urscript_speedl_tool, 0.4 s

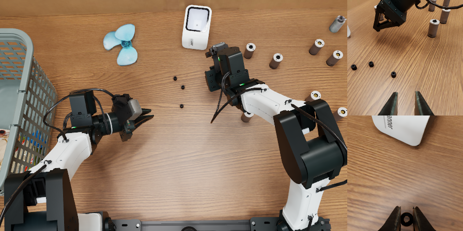R 100 846 454, -24 71 67, 94 0 34, 11. L -99 776 278, 86 37 35, 38 -2 -92, 13. Camera 902, -3 94 33, 100 4 0

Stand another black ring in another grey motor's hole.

speedl(in_tool([-0.037, 0.113, -0.075, -0.21, 0.01, 0.19]), a=5) # right
rq_move(247) # right
speedl(in_tool([0.000, 0.000, 0.000, 0.00, 0.00, 0.00]), a=5) # left
rq_move(220) # left
